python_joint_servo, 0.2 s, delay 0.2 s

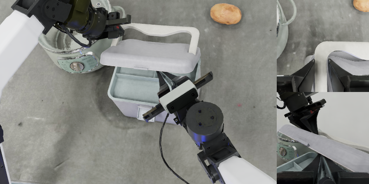R joints 35 82 29 54 -4 -2, 345 -54 217, 78 62 -1, 62 -78 0, 0. L joints -26 121 125 -64 3 -24, 462 67 200, 37 -28 -89, -10 -96 26, 19. Camera 15 -194 818, 41 26 -88, 14 -96 -22
right.servo_j([0.613, 1.436, 0.502, 0.951, -0.073, -0.028])
right.gripper.move(0.000)
left.servo_j([-0.460, 2.120, 2.173, -1.125, 0.061, -0.425])
left.gripper.move(0.019)

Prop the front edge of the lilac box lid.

right.servo_j([0.617, 1.439, 0.501, 0.951, -0.061, -0.026])
left.servo_j([-0.461, 2.106, 2.166, -1.126, 0.063, -0.423])
left.gripper.move(0.042)
